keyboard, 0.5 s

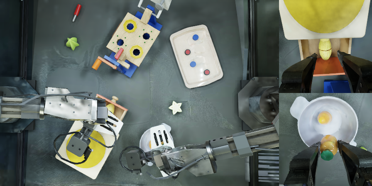R 77 773 -128, -1 100 0, -25 0 97, 30. L -124 732 -38, -8 98 -16, -89 0 46, 37. Camera 856, 0 100 6, 100 0 0

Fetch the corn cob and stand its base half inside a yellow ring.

R> a1 f41 s1 x30 L> a2 f41 s6
